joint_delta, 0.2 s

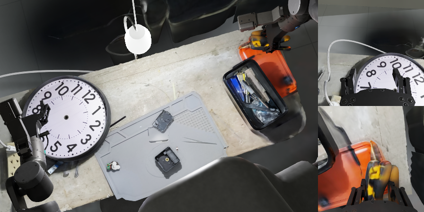R joints 68 55 -126 -52 42 -2 39, 371 -467 28, 7 16 -98, 93 -36 0, 42. L joints 13 13 2 -105 -11 37 -2, 467 238 151, 80 -9 -60, -12 -99 0, 72. Camera 106 35 1243, 19 -10 -98, -46 -89 0

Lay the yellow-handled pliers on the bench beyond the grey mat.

R546537496439479529511458
